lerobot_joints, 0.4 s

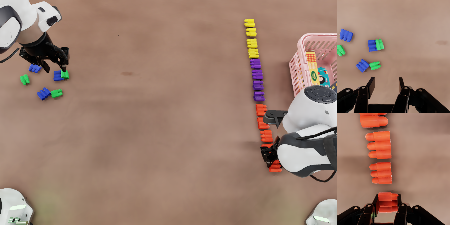R joints 25 -5 16 -170 22 151 21, 180 -352 27, -26 -3 -96, 1 -100 3, 36. L joints -12 -5 -8 -142 -1 136 -21, 437 380 170, 0 0 -100, 3 -100 0, 51. Camera -2 0 892, 38 1 -93, 3 -100 0
{"right_j1.pos": 24.7, "right_j2.pos": -5.0, "right_j3.pos": 16.2, "right_j4.pos": -170.2, "right_j5.pos": 21.8, "right_j6.pos": 151.1, "right_j7.pos": 21.0, "right_grip.pos": 40, "left_j1.pos": -12.2, "left_j2.pos": -5.5, "left_j3.pos": -7.9, "left_j4.pos": -142.0, "left_j5.pos": -0.9, "left_j6.pos": 136.2, "left_j7.pos": -20.9, "left_grip.pos": 56}

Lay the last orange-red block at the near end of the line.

{"right_j1.pos": 24.8, "right_j2.pos": -1.1, "right_j3.pos": 15.8, "right_j4.pos": -168.0, "right_j5.pos": 23.2, "right_j6.pos": 153.4, "right_j7.pos": 17.7, "right_grip.pos": 0, "left_j1.pos": -12.2, "left_j2.pos": -5.5, "left_j3.pos": -7.9, "left_j4.pos": -142.0, "left_j5.pos": -0.9, "left_j6.pos": 136.2, "left_j7.pos": -20.9, "left_grip.pos": 56}
